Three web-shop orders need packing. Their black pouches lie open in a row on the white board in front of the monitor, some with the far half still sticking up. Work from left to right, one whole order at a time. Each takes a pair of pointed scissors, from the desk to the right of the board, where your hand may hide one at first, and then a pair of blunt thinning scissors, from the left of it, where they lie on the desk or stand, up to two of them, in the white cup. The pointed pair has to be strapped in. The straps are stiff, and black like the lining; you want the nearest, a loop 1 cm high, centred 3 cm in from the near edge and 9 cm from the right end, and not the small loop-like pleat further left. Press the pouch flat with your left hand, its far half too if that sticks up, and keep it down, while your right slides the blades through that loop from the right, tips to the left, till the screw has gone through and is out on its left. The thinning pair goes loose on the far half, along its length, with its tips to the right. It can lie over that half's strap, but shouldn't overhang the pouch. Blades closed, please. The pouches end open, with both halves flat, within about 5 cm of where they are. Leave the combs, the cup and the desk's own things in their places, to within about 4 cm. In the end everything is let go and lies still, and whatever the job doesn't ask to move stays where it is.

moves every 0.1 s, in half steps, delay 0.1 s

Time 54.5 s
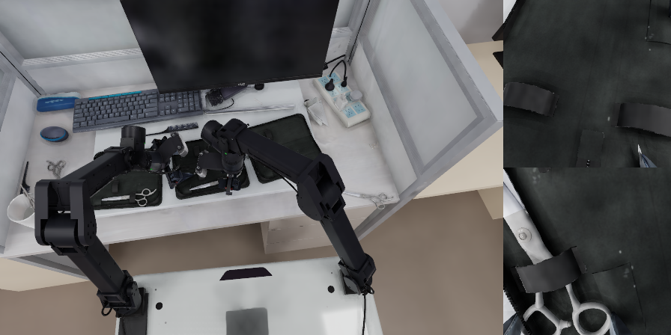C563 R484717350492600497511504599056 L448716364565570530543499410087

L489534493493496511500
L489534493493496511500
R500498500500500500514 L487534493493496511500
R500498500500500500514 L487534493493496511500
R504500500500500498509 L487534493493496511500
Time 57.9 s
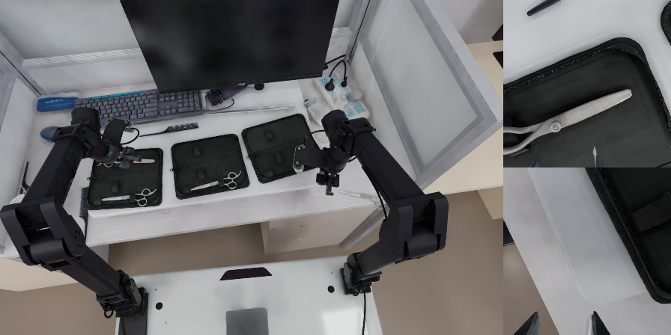C563 R551706345486599501518502598033 L404704361511594531597496475033

R543502494 L452500502495482506500
R557502493500498504500 L440500502493478505500
R573502493 L431500504491474505500
R545502492 L448500501493482505500
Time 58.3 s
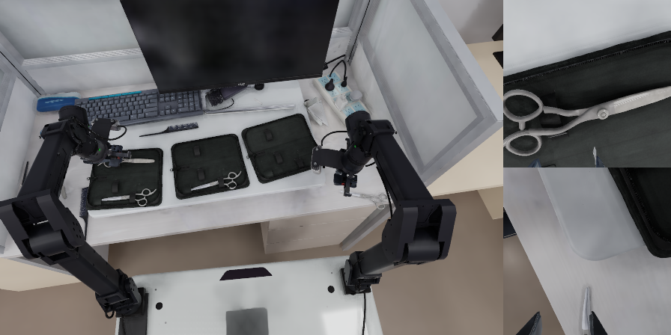C563 R563706345486599502519501598031 L394704361507596527599497488033

R543504492502498504500 L452500502493482505500
R555504493 L442500501491478505500
R571504494 L432502500489474505500
R543504496 L448500497491482505500
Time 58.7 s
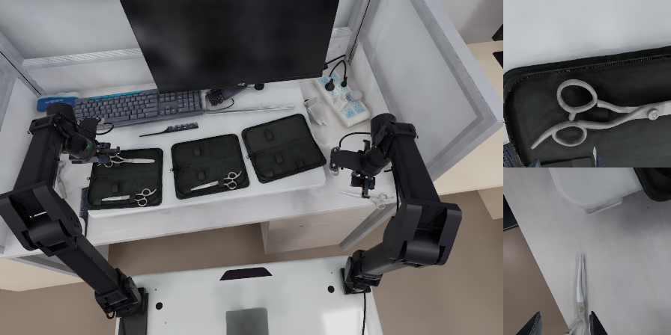C563 R574707344485599503520500598031 L385704361503598522600497501033

R539518496 L448500497492482503500
R547534496500498504500 L434500500490476503500
R553540495 L432502500490474503500
R540550500 L424502493488472503500
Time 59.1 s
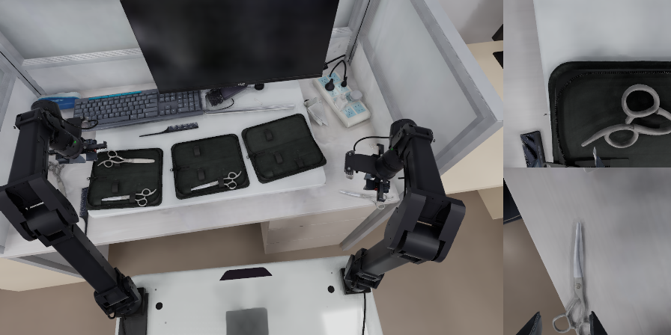C563 R584711342484599502520501598031 L375705361501599516599497515033

R532562501 L424500495488470501500
R524560500 L432502496488474501500
R512532503 L430504492488472501500
R502510504 L426504493486470499500
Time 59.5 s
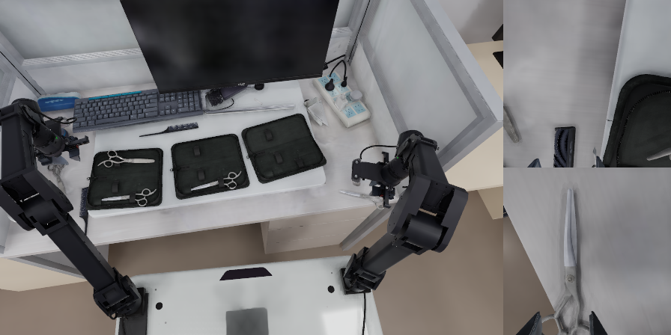C563 R590721342484599502520501598031 L362705361500600509595497532033

L434502492488474499500
L439514488490476499500
L441522491492480501500
L444524493494482501500
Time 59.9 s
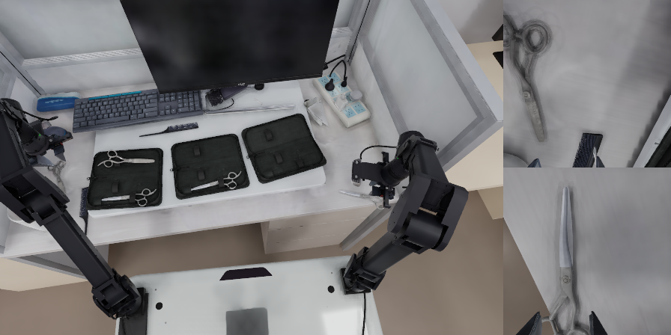C563 R591721343484599503519500598031 L350707361502600503588497547033

L457526492496488502500
L470524495498496504500
L476522498
L476518502
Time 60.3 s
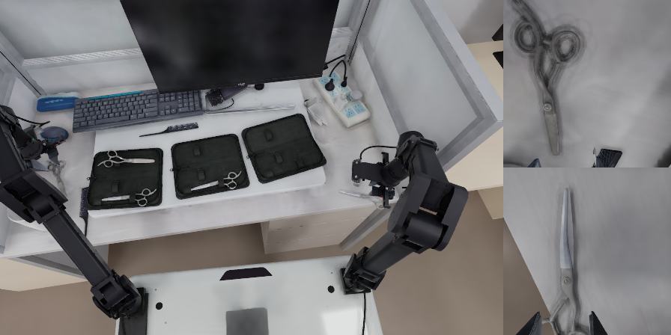C563 R590721342483599503519500598031 L344713360504600501585496553033

L476516500
L478514500
L480512500
L480512500
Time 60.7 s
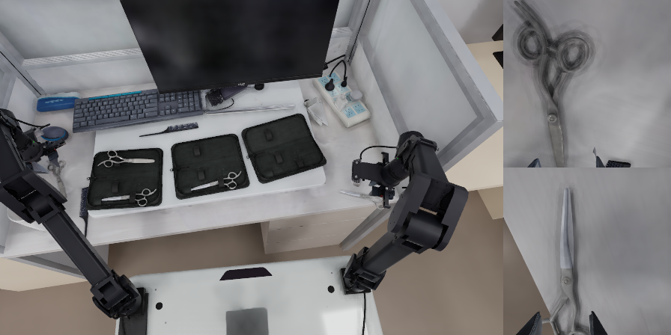C563 R590721342483599503519500598031 L342716360504600501584496553033

L480512500
L482508498
L484504499
L486500501
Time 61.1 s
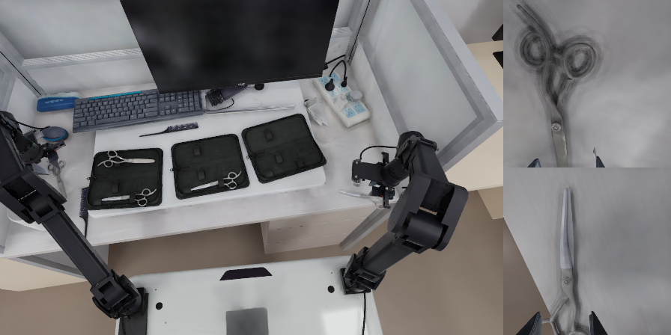C563 R590721342483599503519500598031 L341718360503600501584497553033

L488500501
L490500499
L490498499
L490498499
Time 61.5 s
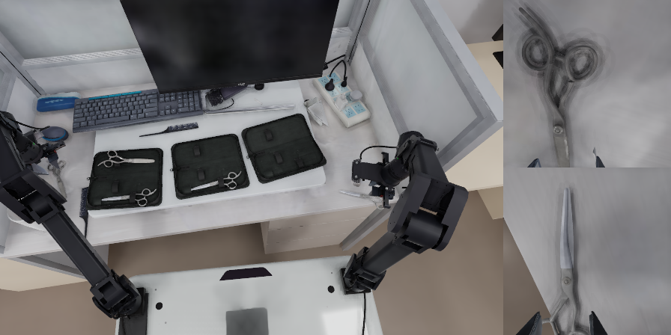C563 R590721342483599503519500598031 L341718360503600501585497553033

L494496499
hold
hold
hold
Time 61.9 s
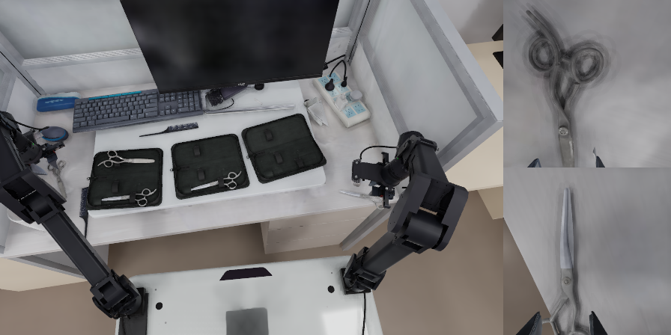C563 R590721342483599503519500598031 L340718360501600501585498553033

hold
L494518497502498502500
L488538495506498503500
L484546499508498505500
L484542503509498507500
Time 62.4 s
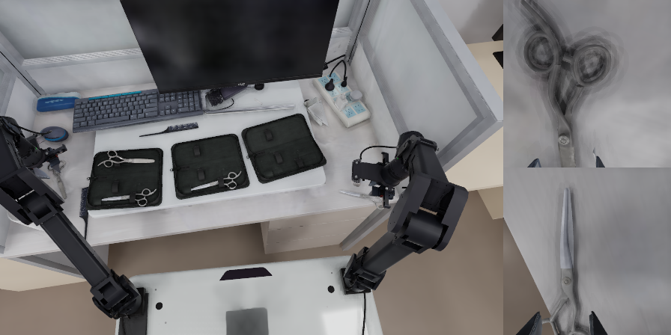C563 R590721342483599503519500598031 L339724358501600501584498554033

L489534507508500505500
L493532507506500503500
L495522506
L498512502
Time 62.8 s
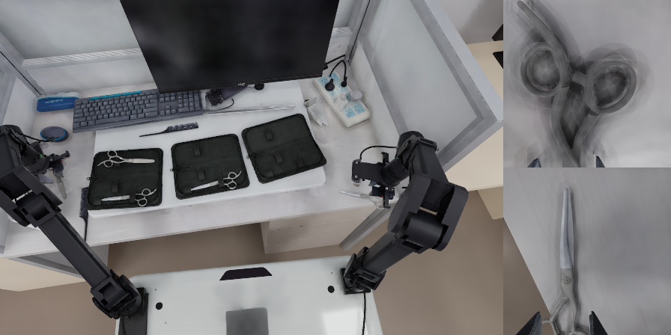C563 R590721342483599503519500598031 L338731358499600504584499554033

L500508502
L502510500
L502508500500500500467
L504508498500500500467
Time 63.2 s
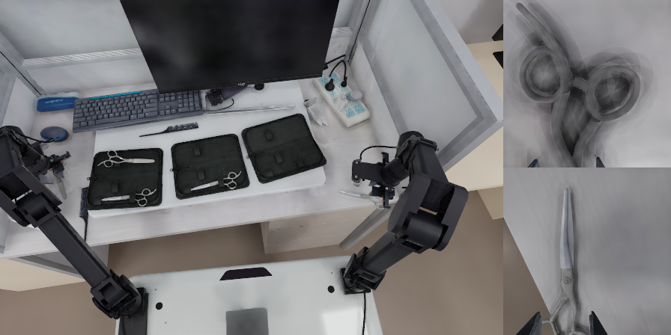C563 R590721342483599503519500598031 L337731358498600505584499554026

L504508496500500498483
L502508496498500498490
L504508496498500498490
L504508496498500498490
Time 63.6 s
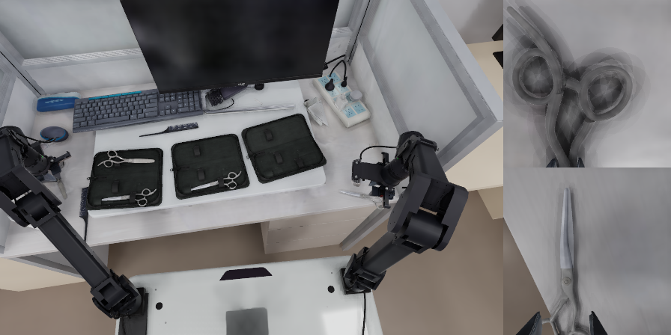C563 R590721342483599503519500598031 L338731358498600506584499554012

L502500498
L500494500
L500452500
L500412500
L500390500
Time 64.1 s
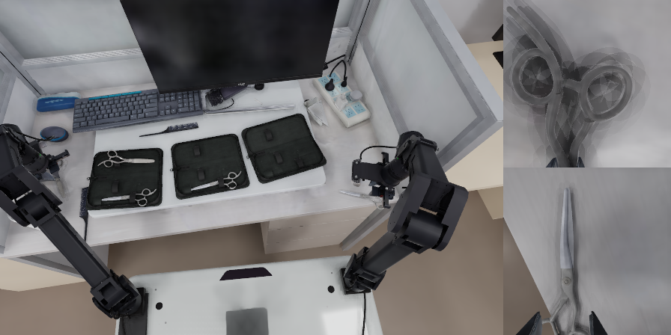C563 R590721342483599503519500598031 L337727359499600505584498554012

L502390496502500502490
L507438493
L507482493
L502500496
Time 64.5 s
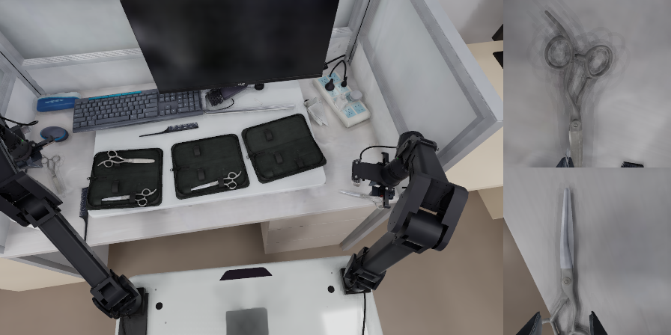C563 R590721342483599503519500598031 L337710359497600507584499554000

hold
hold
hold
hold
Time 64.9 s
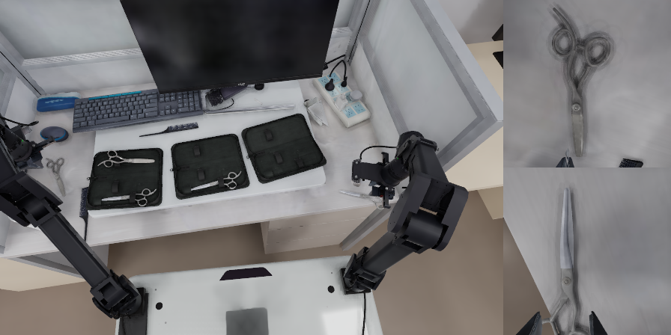C563 R590721342483599503519500598031 L337710359497600507584499554000

hold
L498530504498500498532
L495558510498500498532
L495558510500500498522
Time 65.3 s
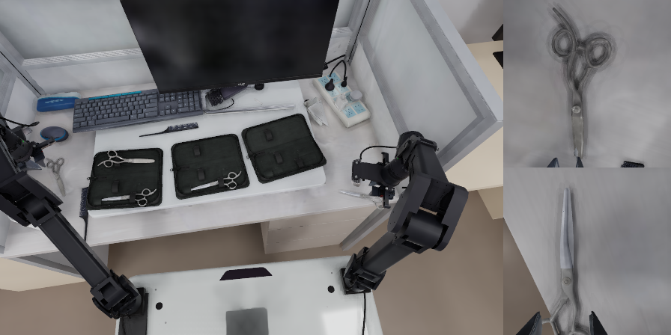C563 R590721342483599503519500598031 L337713359498600506584498554019

L495550512
L493542513
L493538513502500502500
L497534512
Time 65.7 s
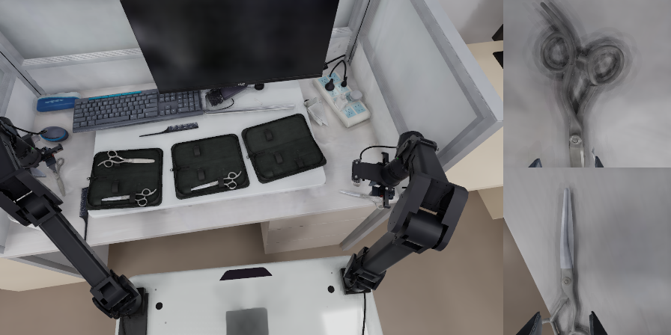C563 R590721342483599503519500598031 L336723360499600505584498554032

L499522508
L501516506
L501516506
L501518506
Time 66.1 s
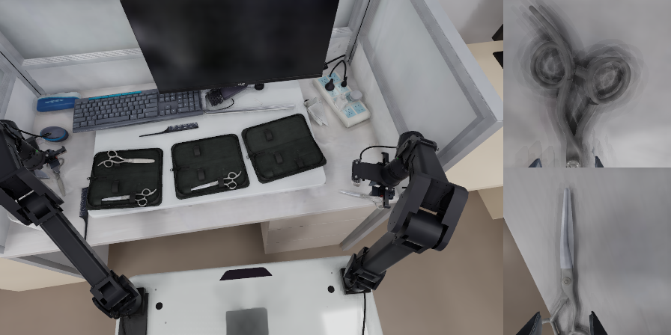C563 R590721342483599503519500598031 L336728360499600505584498553032

L499514506
L502516504
L502512504
L502510504
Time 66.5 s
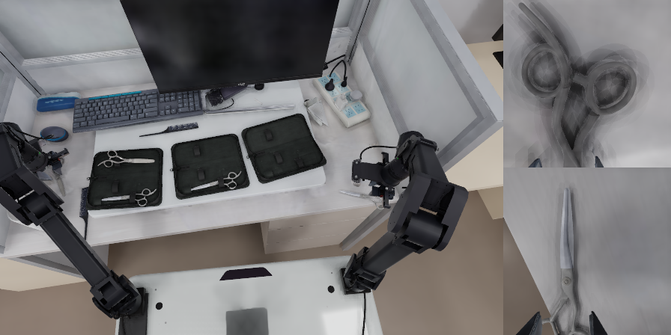C563 R590721342483599503519500598031 L336731360499600505585498553032

L502510504
L502506504
L502504504
L502504504
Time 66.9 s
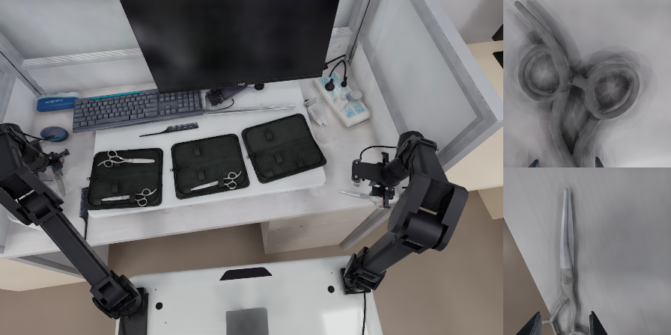C563 R590721342483599503519500598031 L336731360499600505585498553032

L502504504
L502504504
L502504504
L500504504
L500504504
L500502502
L500500502
L500500502500498500468
L500500502500498500468
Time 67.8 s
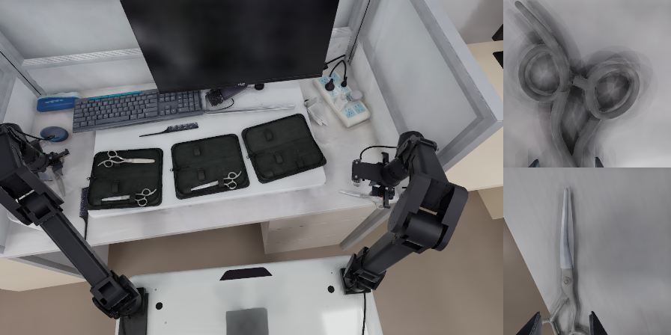C563 R590721342483599503519500598031 L336731361498600505584499554025

L502500500500500500483
L502500498498500500490
L502502498500500500490
L502502498500500500490
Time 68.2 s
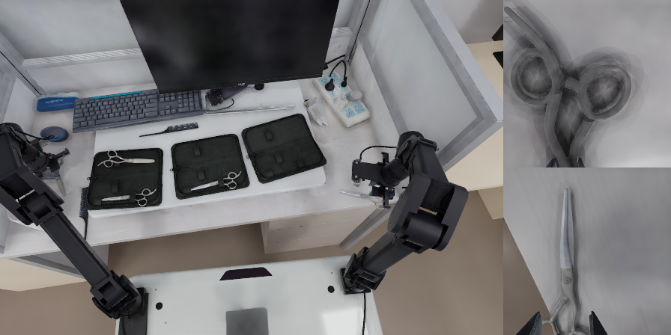C563 R590721342483599503519500598031 L336731361498600505584499554012

hold
hold
hold
hold
L500496498
